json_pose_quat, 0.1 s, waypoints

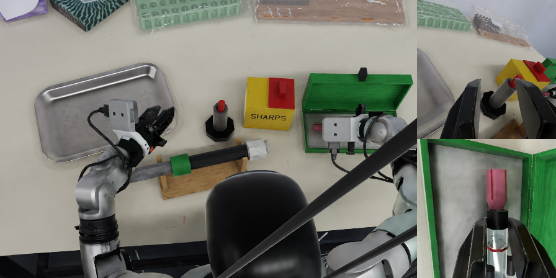R 380 -263 26, 55 29 -78, 83 -11 54, 18. L 381 109 159, 79 -59 -16, -48 -76 45, 31. Camera -104 74 908, 48 -5 -87, -11 -99 0
{"right": {"position": [0.380, -0.263, 0.026], "rotation": [0.092, 0.675, 0.660, 0.316], "gripper": 0.018}, "left": {"position": [0.381, 0.109, 0.159], "rotation": [0.344, 0.760, -0.065, 0.548], "gripper": 0.031}}

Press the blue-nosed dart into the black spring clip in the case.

{"right": {"position": [0.380, -0.261, 0.020], "rotation": [0.091, 0.673, 0.662, 0.317], "gripper": 0.000}, "left": {"rotation": [0.343, 0.762, -0.060, 0.546]}}
